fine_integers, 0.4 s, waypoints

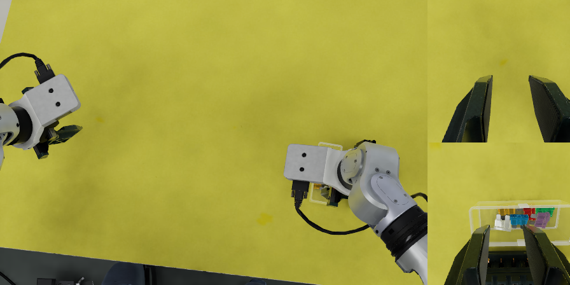R 265 -187 41, 2 17 -99, 99 -10 0, 29. L 320 199 94, 33 -44 -83, -84 -54 -4, 31. Camera 106 -26 992, 21 2 -98, 8 -100 0
26511,-18744,4083,-22423,-20280,-1974,2908,31981,19929,9414,24506,-13502,7727,3073

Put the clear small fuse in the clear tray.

27191,-21743,7565,-21462,-19442,-3594,3116,32000,19908,9414,24547,-13480,7734,3134
